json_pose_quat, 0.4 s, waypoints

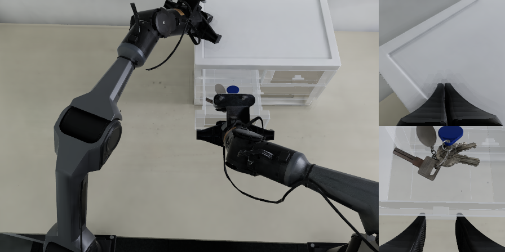R 279 -36 179, 56 1 -83, 2 -100 0, 28. L 555 26 243, 62 -52 -58, -65 -76 -1, 0. Camera -49 46 897, 42 2 -91, 4 -100 -1
{"right": {"position": [0.279, -0.036, 0.179], "rotation": [0.002, -0.955, -0.010, -0.295], "gripper": 0.028}, "left": {"position": [0.555, 0.026, 0.243], "rotation": [0.155, 0.833, -0.308, 0.432], "gripper": 0.000}}

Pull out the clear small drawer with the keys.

{"right": {"position": [0.276, -0.036, 0.180], "rotation": [0.001, -0.956, -0.006, -0.295], "gripper": 0.018}, "left": {"position": [0.553, 0.025, 0.235], "rotation": [0.156, 0.839, -0.310, 0.419]}}
